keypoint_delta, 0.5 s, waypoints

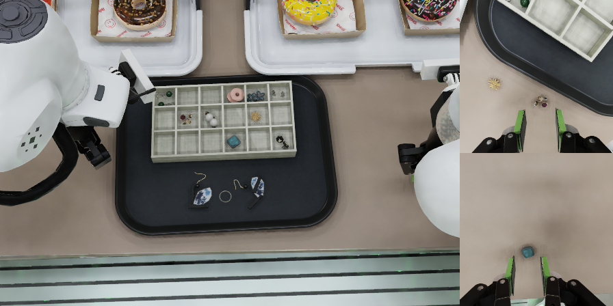R 297 823 289, 0 100 0, 100 0 0, 36. L -220 822 331, 0 100 -1, 59 -1 -81, 38. Camera 866, -1 93 37, 100 1 0

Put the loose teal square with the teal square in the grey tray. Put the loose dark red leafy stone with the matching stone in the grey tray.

R500530502496499500505499500 L501531499502499496497499503
